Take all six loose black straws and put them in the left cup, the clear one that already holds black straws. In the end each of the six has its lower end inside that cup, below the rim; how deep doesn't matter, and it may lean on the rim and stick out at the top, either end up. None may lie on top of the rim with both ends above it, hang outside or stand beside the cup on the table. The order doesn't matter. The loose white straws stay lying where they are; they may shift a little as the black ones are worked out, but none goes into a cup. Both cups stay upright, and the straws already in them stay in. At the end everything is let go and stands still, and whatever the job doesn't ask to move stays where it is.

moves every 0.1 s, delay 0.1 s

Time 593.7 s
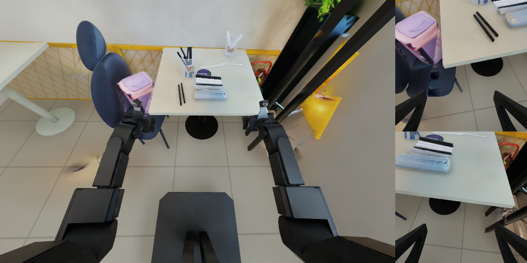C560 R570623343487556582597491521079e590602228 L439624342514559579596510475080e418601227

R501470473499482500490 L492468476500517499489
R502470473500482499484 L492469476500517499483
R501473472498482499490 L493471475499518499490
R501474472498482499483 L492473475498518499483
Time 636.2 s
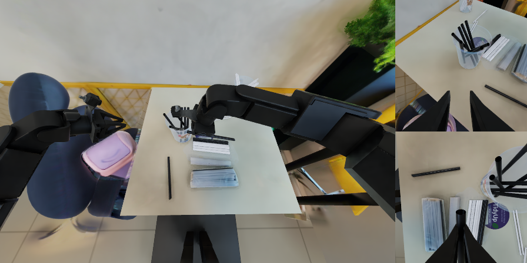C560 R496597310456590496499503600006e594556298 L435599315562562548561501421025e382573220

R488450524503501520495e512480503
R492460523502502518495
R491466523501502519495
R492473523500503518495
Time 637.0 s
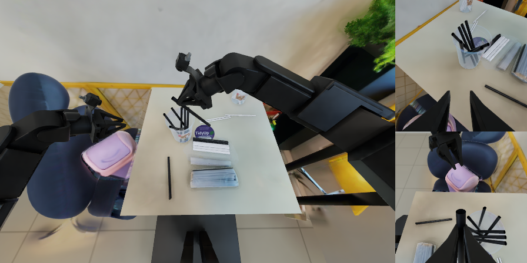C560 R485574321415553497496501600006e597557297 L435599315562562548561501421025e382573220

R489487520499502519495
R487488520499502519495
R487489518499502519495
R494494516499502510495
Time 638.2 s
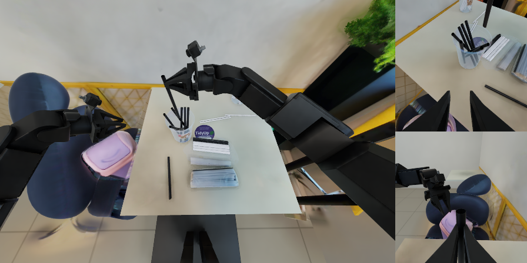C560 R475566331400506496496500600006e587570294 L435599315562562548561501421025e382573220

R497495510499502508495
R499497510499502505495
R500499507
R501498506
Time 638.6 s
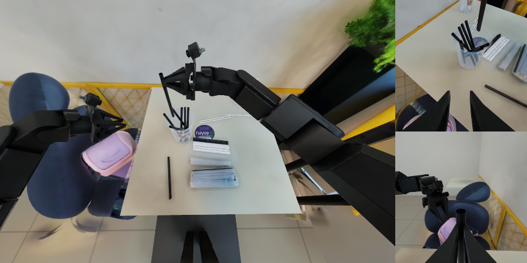C560 R474566332400501496496501600006e585571294 L435599315562562548561501421025e382573220

R502496505
R502496504
R502496504
R502496504
R501497503
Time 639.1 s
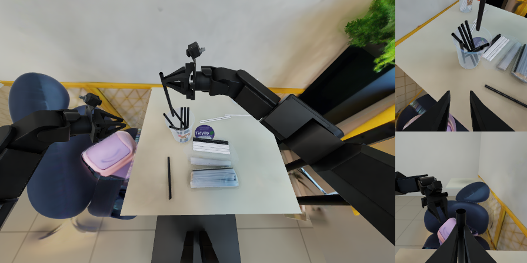C560 R474566333400500497497501600006e585571294 L435599315562562548561501421025e382573220

R501499502
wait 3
R501512502
R502524503
R502537503
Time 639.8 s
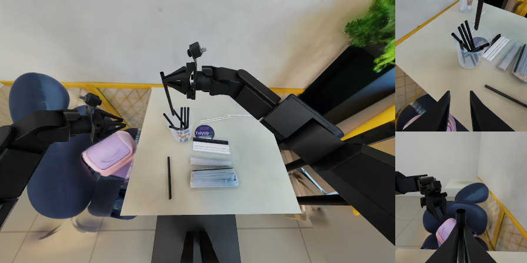C560 R475568334400499497497499600006e584572293 L435599315562562548561501421025e382573220

R501543500
R500539499
R499538498
R499540497
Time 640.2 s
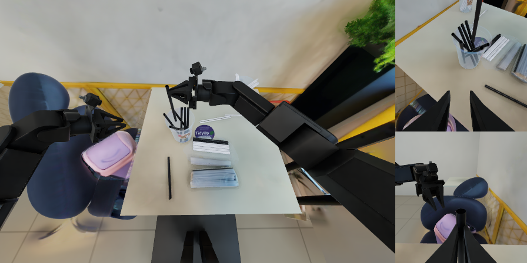C560 R475583335400498498498498600006e582576291 L435599315562562548561501421025e382573220

R499540496
R498543494
R497541493
R496538493
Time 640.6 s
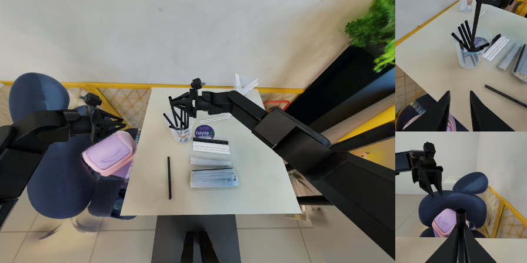C560 R475596335400498499499499600006e580579289 L435599315562562548561501421025e382573220

R497527493
R498523494e493508496
R498521494e493507496
R497520496
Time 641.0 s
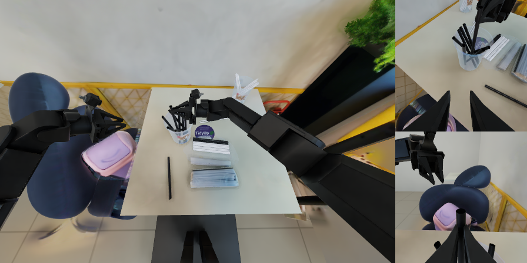C560 R475604333400499497497500600006e578580289 L435599315562562548561501421025e382573220

R499517497
R500514497
R499513496
R497514494
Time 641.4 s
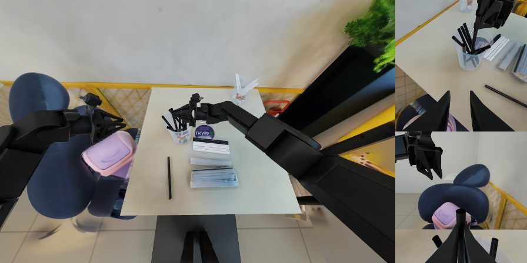C560 R475608333400499499499500600006e576581288 L435599315562562548561501421025e382573220

R497514494
R498514494
R498512494
R498509494
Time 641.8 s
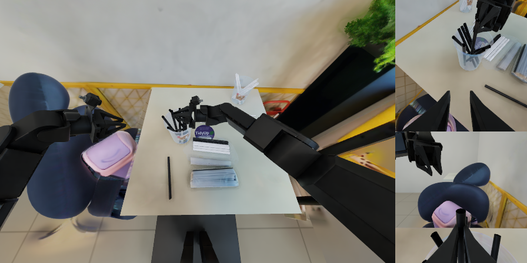C560 R475610333400499499499500600006e575581289 L435599315562562548561501421025e382573220

R498507494
R498506494
R498506494
R498506494
R499504496
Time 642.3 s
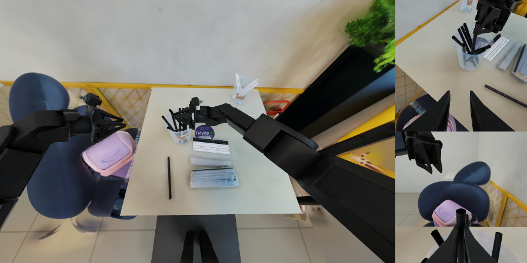C560 R474611332400500498498500600006e575582289 L435599315562562548561501421025e382573220

R499502498
hold
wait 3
R500501500500500500521
R500501500500500500521
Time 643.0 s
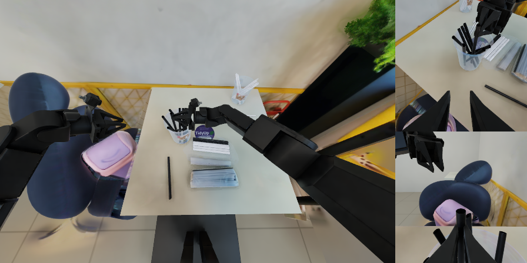C560 R474612332400500498498501600009e575582288 L435599315562562548561501421025e382573220

R500500500500500500516
hold
hold
hold
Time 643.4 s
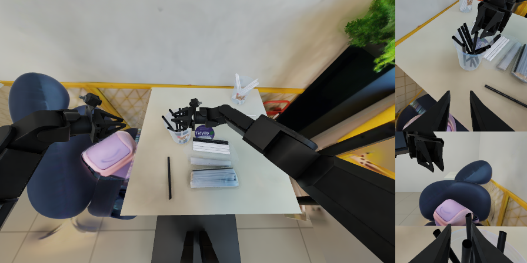C560 R474612332400500498498501600025e575582288 L435599315562562548561501421025e382573220

hold
R505490500 L504506494500504502500
R509480501 L508511488499508504500
R519470502501500501500 L511517483498511507500
R532470509502503499500 L513519480498513508500
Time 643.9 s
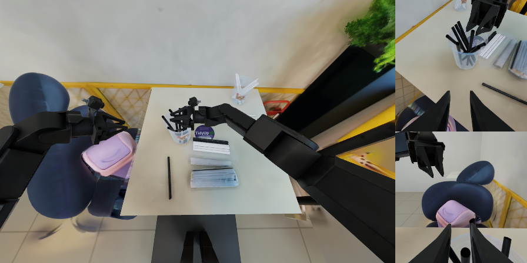C560 R475606330400500496496502600025e578581288 L438602311564564542553502415025e382573221

R531477510502503498500 L510515484498511506500
R532485509502503497500 L508514487499510507500
R534492511501503495500 L507514487500511508500
R541492514501504494500 L509513485499512507500
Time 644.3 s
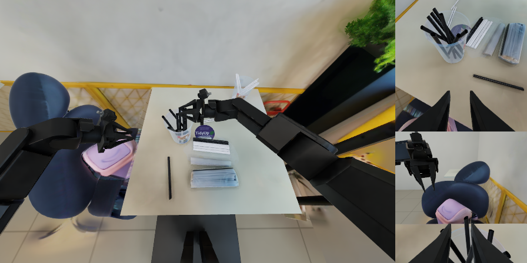C560 R488602333400507499500502600025e589579285 L443609304565571528538503407025e382573222

R544493518501505493500 L509513485499512507500
R542489517502504493500 L509512486500512508500
R540486518503504493500 L509512486501512508500
R540483519503504493500 L511511486501512507500
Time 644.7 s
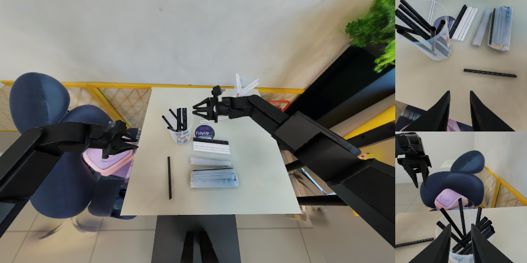C560 R502603338402518503504504600025e598575284 L446615298562577518523504403025e383575225

R541483518502504493500 L512511486501512506500
R540483518502505492500e524484495 L512511486501512506500
R540481518502505492500e523483495 L514510486501512506500
R539478517502505493500 L513510486502513507500
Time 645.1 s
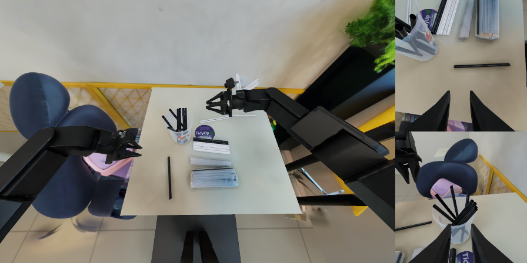C560 R516600342405529508509504599025e607569283 L450620292557582508506505400025e383576227

R540479517503504492500 L514510487502513506500
R540478517502504491500 L513510487502512505500
R539479516501505491500 L513510487502512505500e500499512
R538480514502504490500 L512509487502513506500e498496514
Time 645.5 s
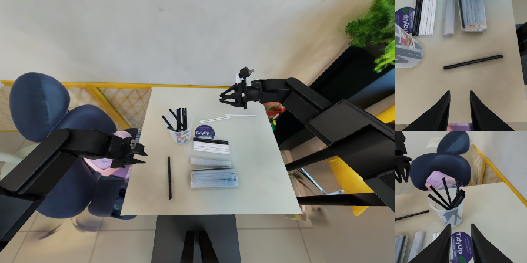C560 R530594348410541513515503599025e614562282 L455625286552586500490506401025e385577230

R538482512501504490500 L509508487502514507500
R538481513500504490500 L506508489503513507500
R537479513501504491500 L509509489503512506500
R538479514501505490500 L512508489503512505500e500497515
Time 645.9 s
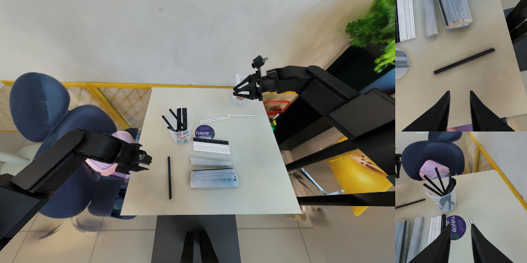C560 R541589351415551516520502598025e619554281 L456628282544590494475506403025e385577235

R539480513500506490500 L513507489503513505500e498494518
R539481514500505490500 L507506488503514506500
R526486510501504494500 L506508488505515507500
R514492507501503498500 L510510486505516508500
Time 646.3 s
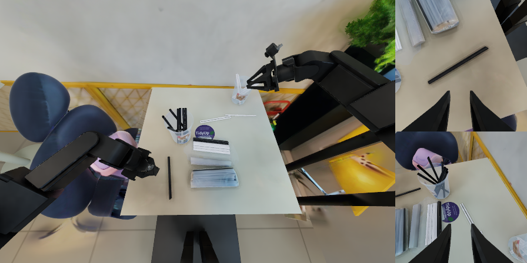C560 R552583355423560520525500597025e623547281 L459632277535593490458506410025e387577241

R506497501 L516509485505518506500e505499524
R505498501 L515508487506519506500e504495528
R505497502 L508506487507519507500
R505497502 L507508488507518507500
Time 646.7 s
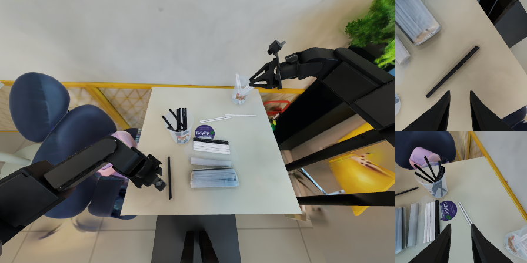C560 R553583355423560520525501597025e624545281 L463637272521597491434507425025e390578249

R505497502 L513506485506518505500e510502523
R504497502 L515506488507518505500e511500528
R503498502 L509505489507519507500
R501499501 L509508489507519507500
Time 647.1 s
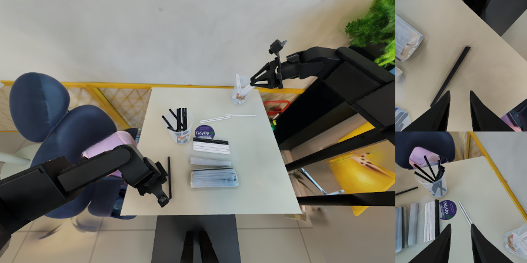C560 R554582355423560521526500597025e624544280 L466640267509599495418504443025e394578257

L515509486506519505500e519506524
L513509490507518505500e518501528
L506513493508519506500
L509516490507518504500
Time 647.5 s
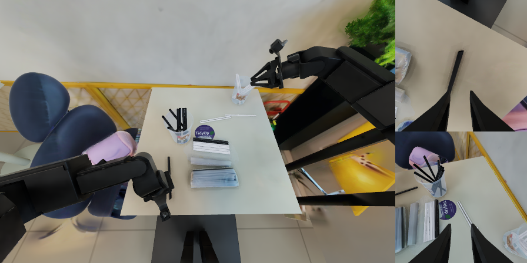C560 R554582355423560521526500596025e624544280 L469644264501600503407502463025e400580264

L508519490504515503500
L504519496504512502500e516492530
L501517502505509502500e513488531
L494516504504508504500
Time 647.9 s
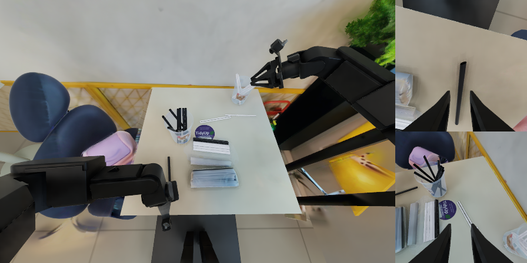C560 R554583355423560520526500597025e624545281 L473651261500600509402502480025e406582270

L496515501503505503500
L497513501502503502500
L498511503e507496512
L498510505e507495513
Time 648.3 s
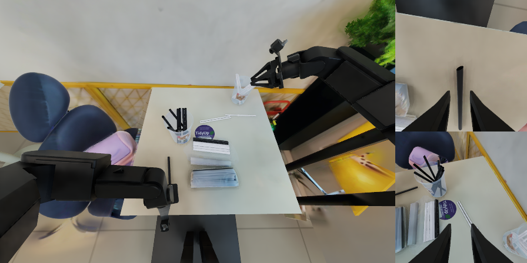C560 R554582355423560521526500596025e624544280 L473655261500599511401502484025e409579275

L496510505
L497511499
L497508501
L498505503
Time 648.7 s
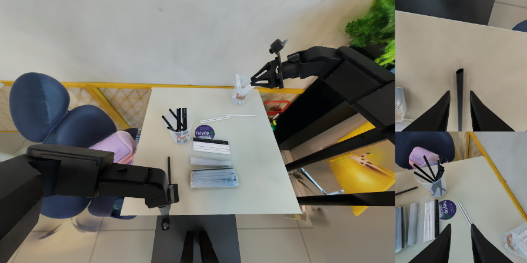C560 R554582355423560521526500596025e624544280 L472657260499600510401500484025e410578277

L498503503
L498503503
L498503503
L498503503
L499502503
L499501503
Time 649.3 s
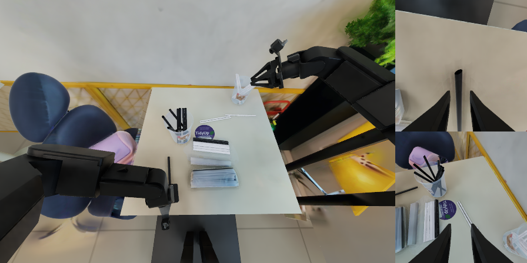C560 R554582355423560521526500596025e624544280 L472658261498599510401500484025e411579277

L500501502
hold
hold
hold
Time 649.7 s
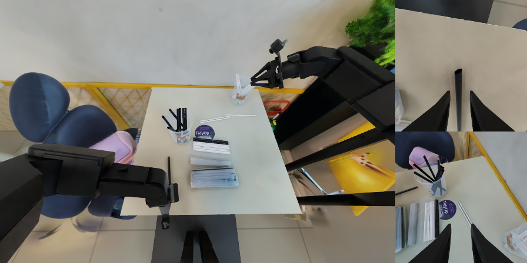C560 R554582355423560521526500596025e624544280 L472658261498599511401500484025e411579278

L501502500
L501504501
L502507500
L501508500
L500507499
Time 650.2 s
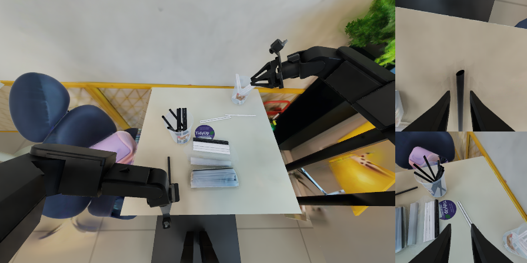C560 R554582355423560521526500596025e624544280 L473660261498599511401500484025e412579278

L499506499
L499507499
L500506499
L500506499
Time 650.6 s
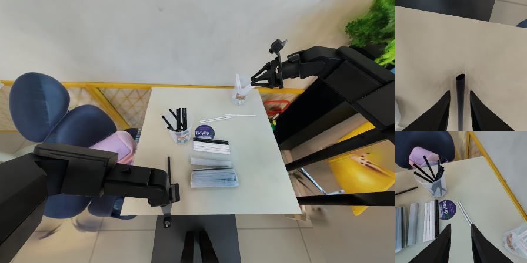C560 R554582355423560521526500596025e624544280 L472662262498599511401500484025e413580278

L500505499
L499506498
L499506498
L500506498
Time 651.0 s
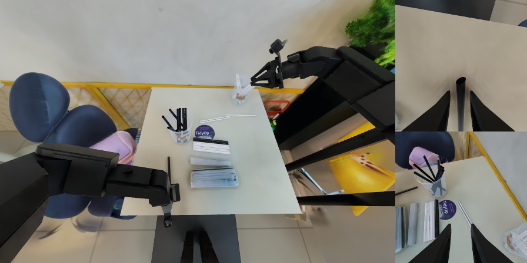C560 R554582355423560521526500596025e624544280 L472664262498599511401500484025e413580278

L500506498
L500500500
L500500500
hold
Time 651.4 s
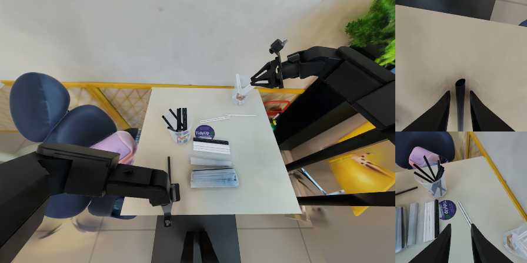C560 R554583355423560520526500597025e624545281 L473665262498599511401500484025e414581278

L501500498
L500499497
L501498497
L501497496
L501497495
L501498496
L501498496498499499475
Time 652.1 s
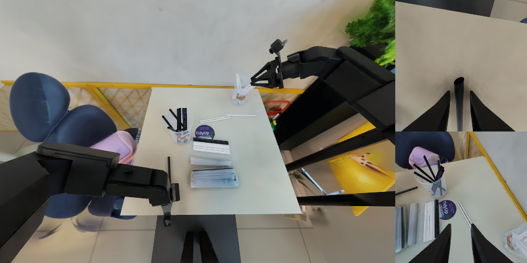C560 R554583355423560520526500597025e624545281 L472665263498599512401500484025e414581278

L501498495498499499475
L501498495499500499488
L501498497499500499494
L502498497499500499494
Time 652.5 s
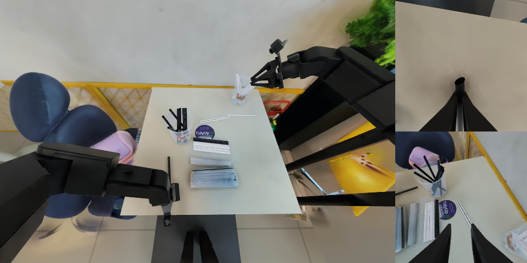C560 R554583355423560520526500597025e624545281 L472665262498599512401500484006e414581278

L501499498499500499494
L501499498
hold
hold
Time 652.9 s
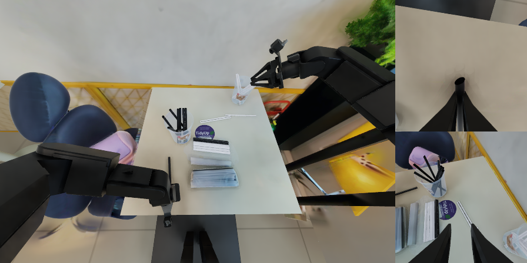C560 R554583355423560520526500597025e624545281 L473665262499599511401501485006e414581278

hold
hold
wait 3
L500489499
L500477500
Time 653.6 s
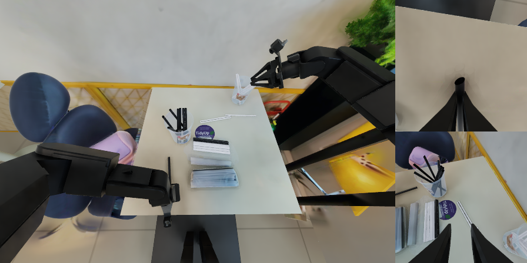C560 R554583355423560520526500597025e624545281 L472664261498599510401499484006e412580278

L503460504498496497494
L504450507496492495494
L505445514495488493494
L505445516493486492494e479470510
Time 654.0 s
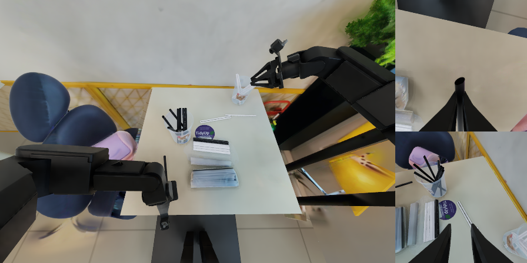C560 R554583355423560520526500597025e624545281 L472646260501600500403500474006e405574277

L505445521494485492494e481461518
L500444524495486494494
L500446517493486494494
L501447516493486494494
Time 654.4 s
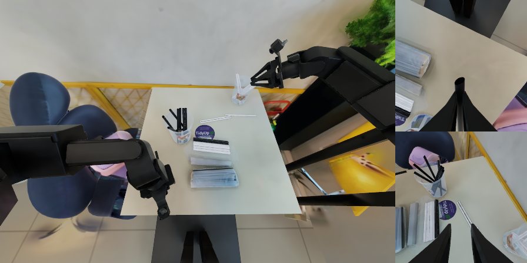C560 R554583355423560520526500597025e624545281 L473623264512598485412503453006e397560281

L501448522494486493494
L501450521493486493494
L500454524493486492494
L501457526494487491494
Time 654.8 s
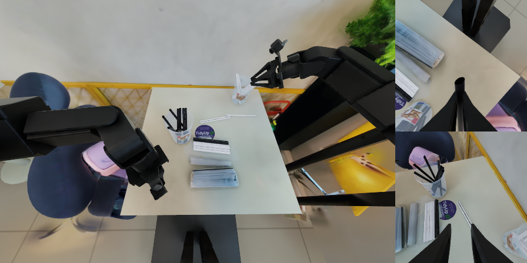C560 R554583355423560520526500597025e624545281 L474600271528593474424505435006e389544281

L500461529492486491494
L500465534493486490494
L500471541492485490494
L499474542492485490494
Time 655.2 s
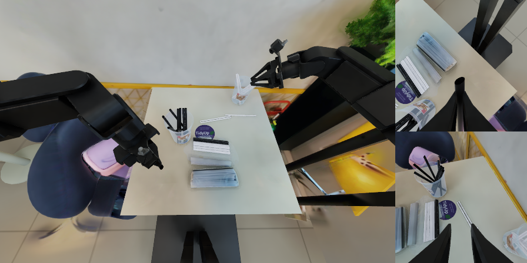C560 R554583355423560520526500597025e624545281 L475586277545583468435506425006e384537278

L500477546492486489494
L499478546492487487494
L499482548492486487494
L499485547491487488494
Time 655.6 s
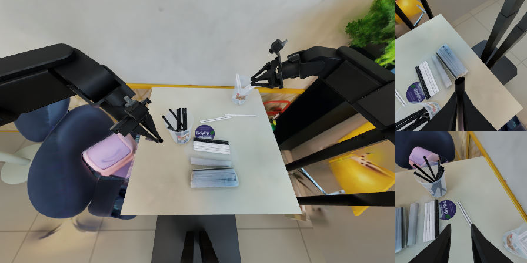C560 R554583355423560520526500597025e624545281 L476576291564569466447507416006e382535276

L498494533494491493494
L500495534495491492494
L503492535493492487494
L502497533494492491494
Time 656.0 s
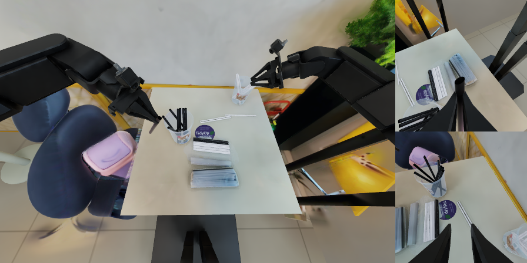C560 R554583355423560520526500597025e624545281 L476571303577554467458506410006e383538277

L501499536494492491494
L502495538493492487494
L502500535495492491494
L500502533495493492494
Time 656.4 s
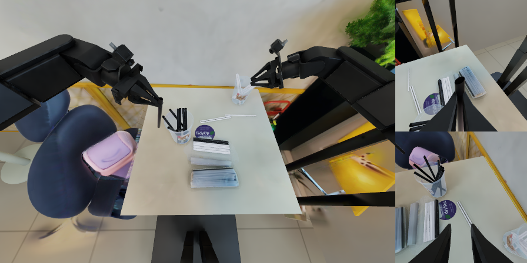C560 R554583355423560520526500597025e624545281 L477568313586541469465504407006e386542279

L500499532495493490494
L501501535495492491494
L500506522497495497494e508504507
L499506520498495498494e506501507
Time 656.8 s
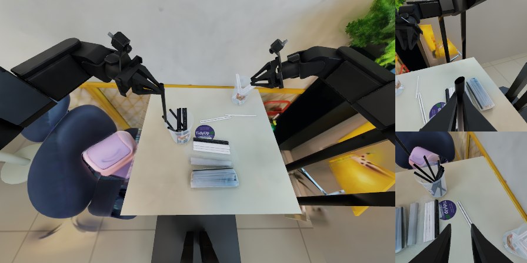C560 R554583355423560520526500597025e624545281 L477565321592526472470503405006e389546281

L499505518498496498494
L499505521498496498494
L501504518498497498494
L501505516499496498494
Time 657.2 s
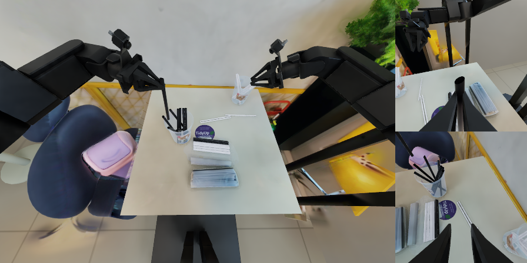C560 R554583355423561520526500597025e624545281 L477565326595520475474501403006e391547283

L500505515499497499494
L500506513498497499494e505500506
L501507514498497499494
L500509511499498501494
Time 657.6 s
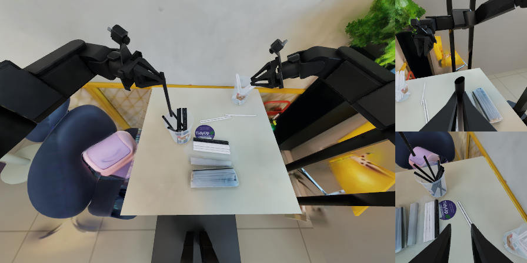C560 R554583355423561520526500597025e624545281 L477564329596515476476501403006e392548284

L501506510
L501506507
L500506506
L500506506
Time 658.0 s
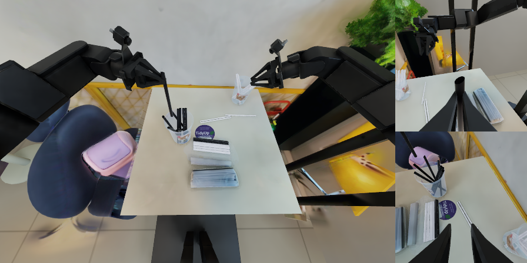C560 R554583355423561520526500597025e624545281 L477564330596514477476500403006e393548284

L500506506
L500503504
L500502502
hold
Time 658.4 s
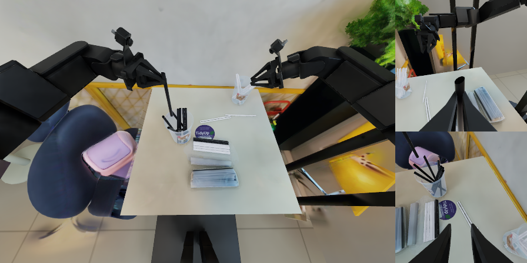C560 R554583355423561520526500597025e624545281 L477565331596515477477500403006e394549285

hold
L499513501
L499525502
L500534501
L500540500
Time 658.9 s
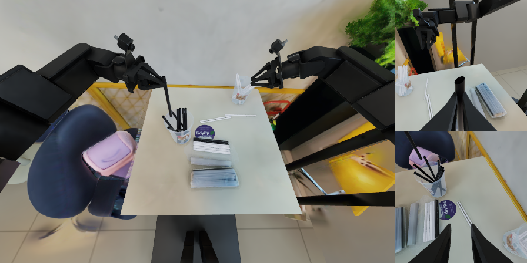C560 R554583355423561520526500597025e624545281 L477574331595519477476501403006e396554284

L499533502498498498494
L497528500
L498532499
L502530496498501497494
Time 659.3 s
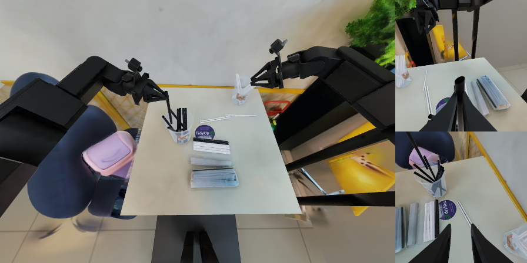C560 R554583355423561520526500597025e624545281 L475587333596518479478501402006e400561284

L503533496
L501533497e501490508
L498537494e500487509
L493525495498501503494
